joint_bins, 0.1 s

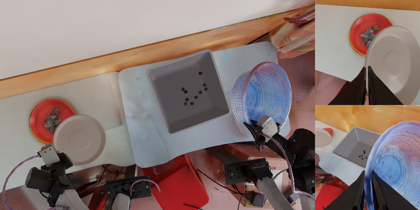R joints 4 58 63 -51 -25 -22, 269 -199 343, 59 47 -65, 61 -79 -2, 12. L joints 57 87 48 -22 13 36, 219 564 152, 44 28 -85, 34 -93 -13, 4. Camera 395 166 1109, -2 -6 -100, -12 -99 6

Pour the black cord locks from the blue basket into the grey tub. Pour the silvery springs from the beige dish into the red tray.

123 124 112 135 136 116 0 133 141 128 123 139 137 0
